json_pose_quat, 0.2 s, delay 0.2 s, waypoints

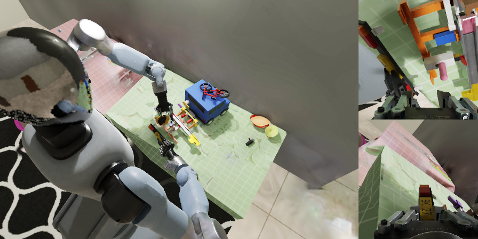R 334 68 63, 29 93 -21, 75 -9 65, 20. L 405 60 126, -32 -56 -76, 86 -50 0, 37. Camera -15 -393 1122, 41 36 -84, 67 -75 0
{"right": {"position": [0.334, 0.068, 0.063], "rotation": [0.166, -0.420, -0.653, -0.607], "gripper": 0.020}, "left": {"position": [0.405, 0.060, 0.126], "rotation": [0.173, 0.814, 0.467, -0.299], "gripper": 0.037}}

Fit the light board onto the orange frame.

{"right": {"position": [0.344, 0.073, 0.057], "rotation": [0.189, -0.454, -0.631, -0.600], "gripper": 0.000}, "left": {"rotation": [0.174, 0.813, 0.468, -0.300]}}
